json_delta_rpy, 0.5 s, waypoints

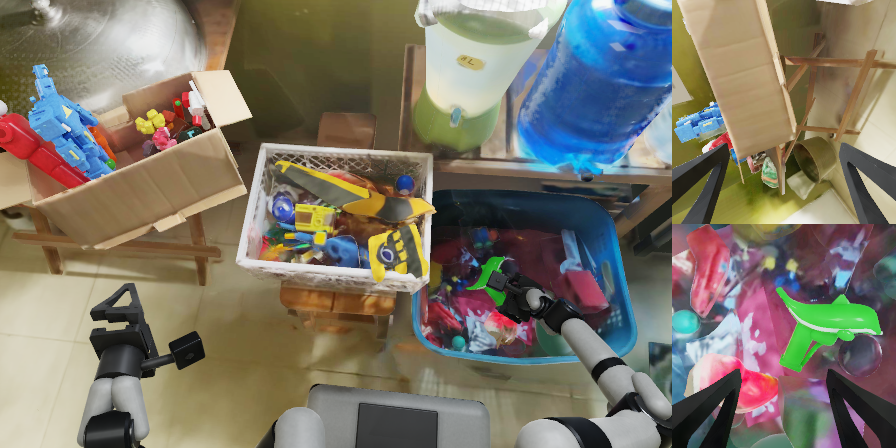R 452 -272 128, 27 31 -91, 91 -40 13, 70. L 226 439 685, 85 25 -47, -49 2 -87, 89. Camera 79 67 1388, 40 9 -91, 9 -99 -6

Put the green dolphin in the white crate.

{"right": {"position": {"x": 15.1, "y": 11.3, "z": -5.8}, "rotation": {"roll": -3.9, "pitch": -4.6, "yaw": -11.5}, "grip": 0.79}, "left": {"position": {"x": 0.0, "y": -0.5, "z": -0.3}, "rotation": {"roll": 0.6, "pitch": 0.4, "yaw": -0.4}}}
